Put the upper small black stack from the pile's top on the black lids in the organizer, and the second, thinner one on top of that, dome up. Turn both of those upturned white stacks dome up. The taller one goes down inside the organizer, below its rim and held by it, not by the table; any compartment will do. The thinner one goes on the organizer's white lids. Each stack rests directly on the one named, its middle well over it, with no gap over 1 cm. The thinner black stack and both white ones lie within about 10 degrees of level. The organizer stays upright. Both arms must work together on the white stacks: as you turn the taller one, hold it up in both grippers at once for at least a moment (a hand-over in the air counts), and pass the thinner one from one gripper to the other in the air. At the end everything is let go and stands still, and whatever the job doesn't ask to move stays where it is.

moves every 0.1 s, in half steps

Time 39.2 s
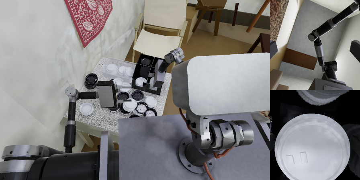C555 R531720427485596524511478597080e605672351 L494684379600498504497407537082e427698289

hold
hold
hold
hold
R500486500
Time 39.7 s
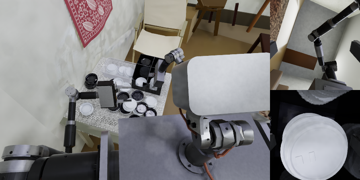C555 R531720427485596523512478597081e604672350 L494684379600498504497407537082e427698289

R500472500
R497440497
R498414493
R493402486
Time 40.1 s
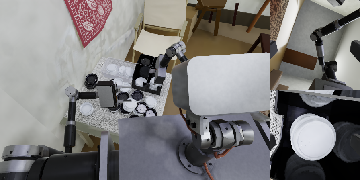C555 R531707425486596523511479597081e603669353 L494684379600498504497407537082e427698289

R489400477
R489424479e478486504
R492454485e480496496
R494478489
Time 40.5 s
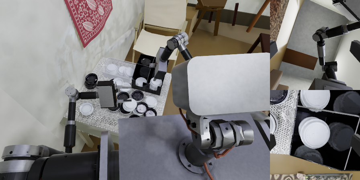C555 R530693421485596523511479597081e600665355 L494684379600498504497407537082e427698289

R498494499
hold
hold
hold
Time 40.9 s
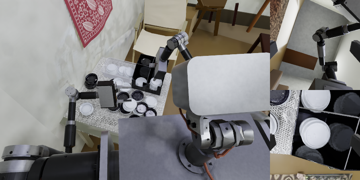C555 R529692421485596523511478597081e599665355 L494684379600498504497407537082e427698289

hold
hold
hold
hold
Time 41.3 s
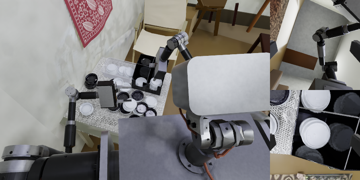C555 R529692421485596523511478597081e599665355 L494684379600498504497407537082e427698289

hold
hold
hold
hold
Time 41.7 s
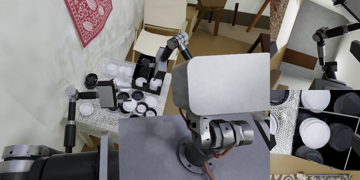C555 R529692421485596523511478597081e599665355 L494684379600498504497407537082e427698289

done
